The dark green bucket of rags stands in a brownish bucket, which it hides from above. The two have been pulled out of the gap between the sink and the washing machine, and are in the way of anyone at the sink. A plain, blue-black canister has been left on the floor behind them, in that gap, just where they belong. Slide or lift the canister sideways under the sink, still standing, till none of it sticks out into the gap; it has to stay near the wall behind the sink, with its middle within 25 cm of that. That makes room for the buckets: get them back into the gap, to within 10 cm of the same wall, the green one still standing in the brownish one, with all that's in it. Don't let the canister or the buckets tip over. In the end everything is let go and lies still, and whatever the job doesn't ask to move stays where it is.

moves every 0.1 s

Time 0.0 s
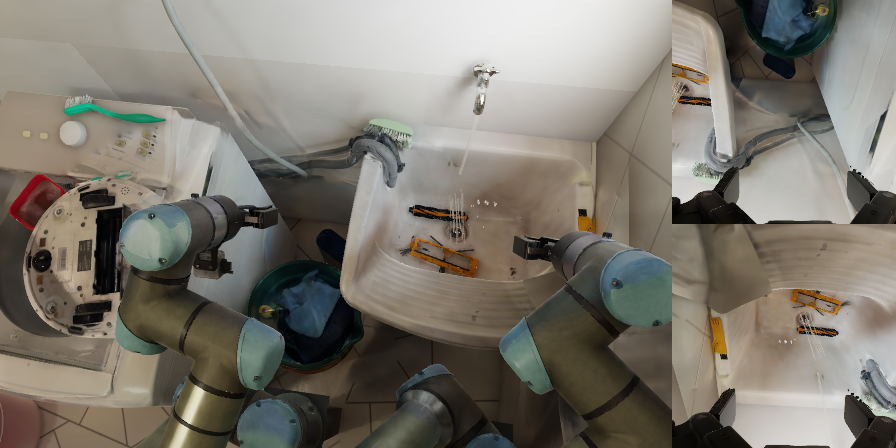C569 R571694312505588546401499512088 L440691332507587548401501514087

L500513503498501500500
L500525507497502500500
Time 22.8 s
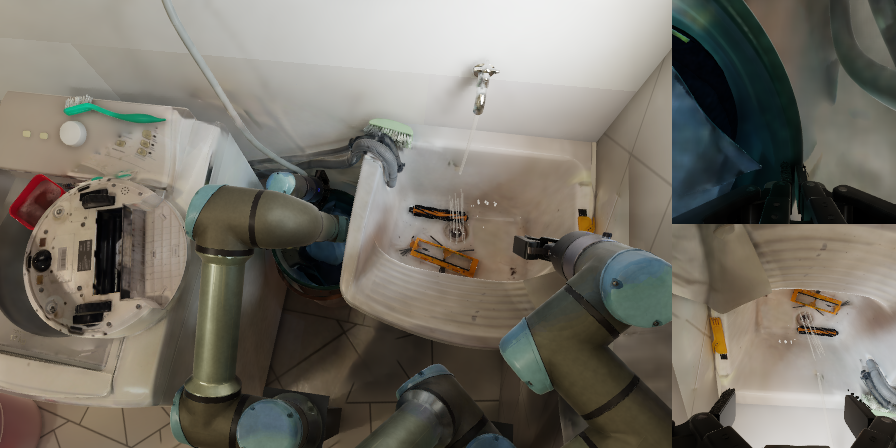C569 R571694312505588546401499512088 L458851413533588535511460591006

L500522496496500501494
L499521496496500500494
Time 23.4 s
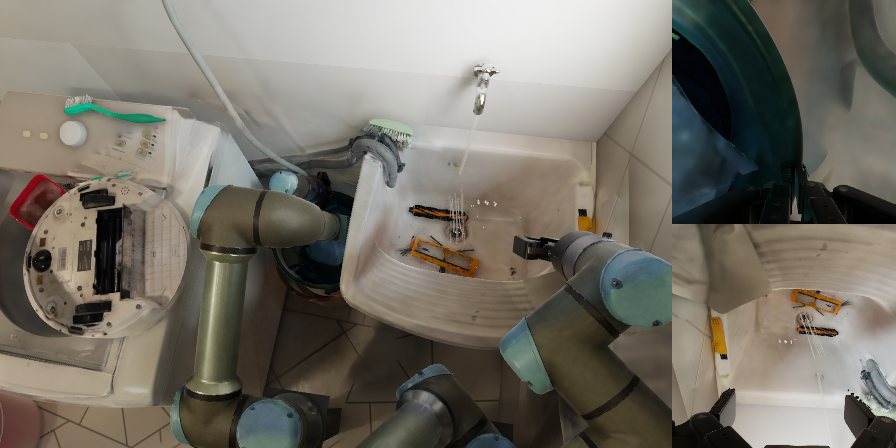C569 R571694312505588546401499512088 L459857414533588533511462592006

L498506495
L498506495
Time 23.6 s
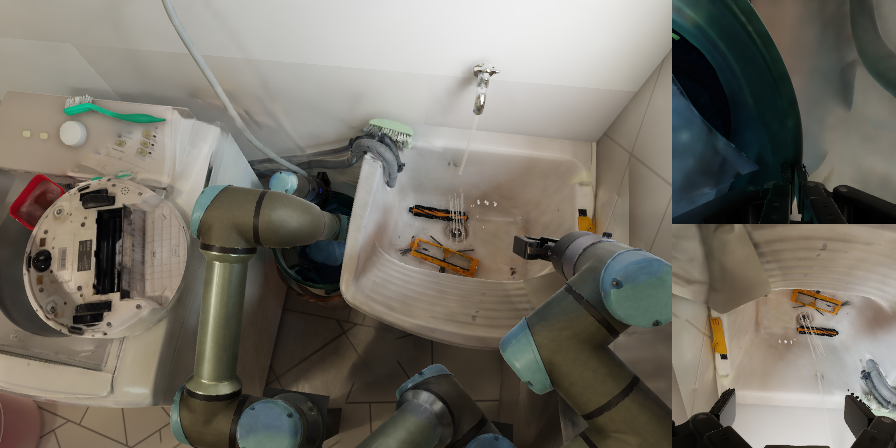C569 R571694312505588546401499512088 L459857414533589532511462592006

L499506495
L499506495
L499506495
L499505496
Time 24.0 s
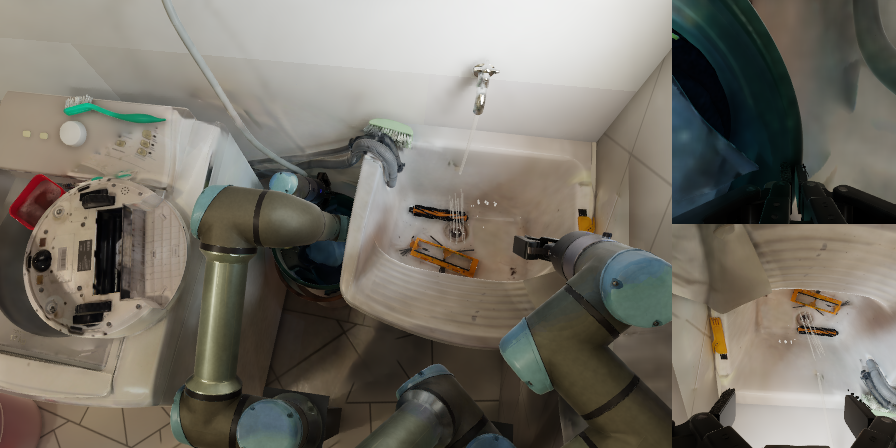C569 R571694312505588546401499512088 L459857413533589532511463592006

L499504496
L499504496
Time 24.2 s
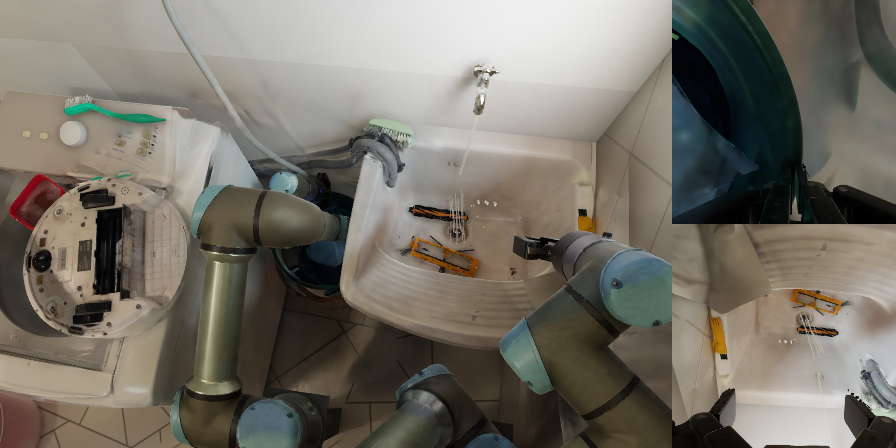C569 R571694312505588546401499512088 L459857413533589532511463592006

L499503497
L499502499
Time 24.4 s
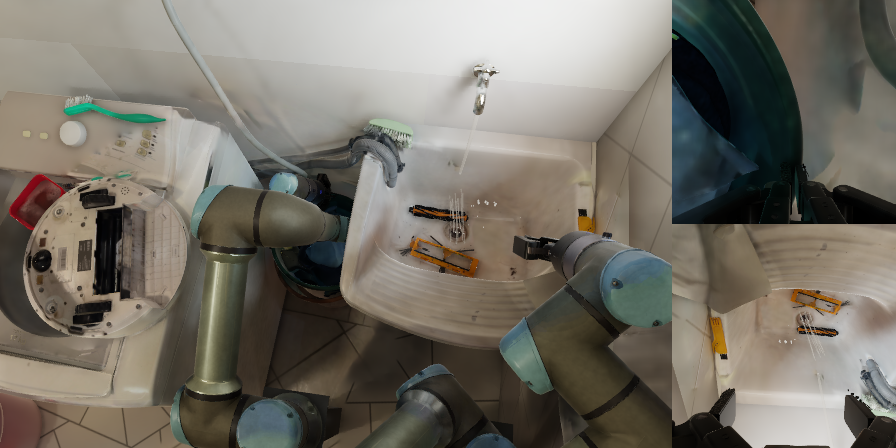C569 R571694312505588546401499512088 L458858413533589531511463592006

hold
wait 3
L500500500500500501531
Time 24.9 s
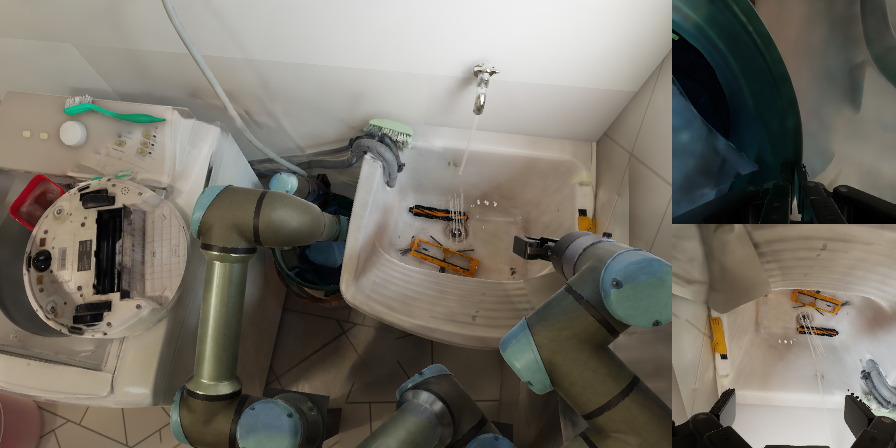C569 R571694312505588546401499512088 L458858413533589531511463592006

L500500500500500501531
L500500500500500500531
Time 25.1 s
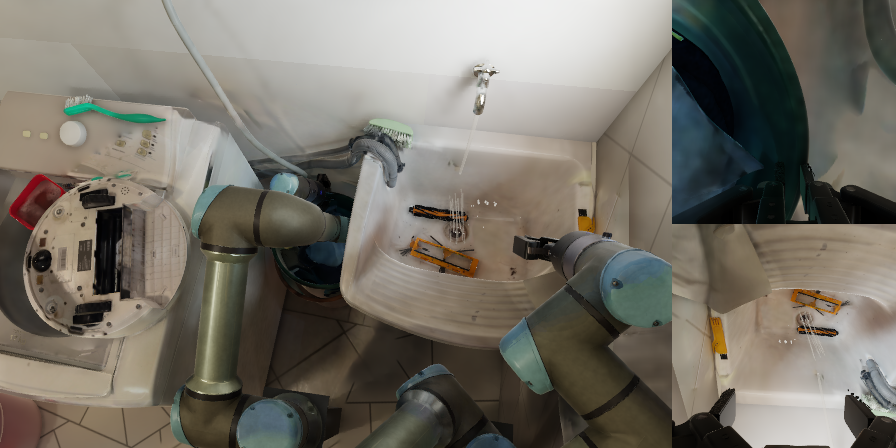C569 R571694312505588546401499512088 L458858412532589531511464593021

L500499501500500500521
L500499501500500500509
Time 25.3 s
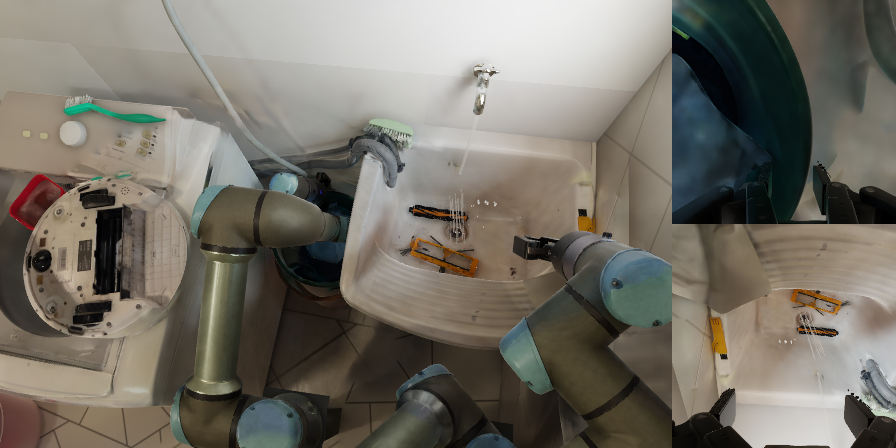C569 R571694312505588546401499512088 L458858412533589531511464593037

hold
L501498501
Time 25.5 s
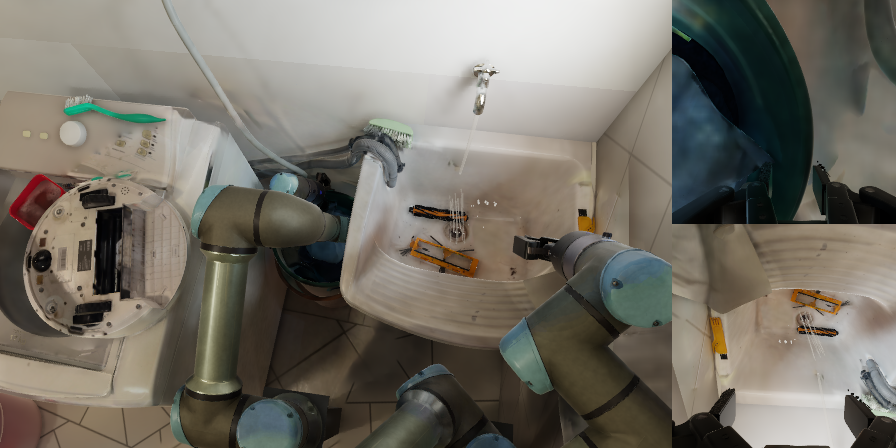C569 R571694312505588546401499512088 L458859412532589531511464593036

L501498501
hold
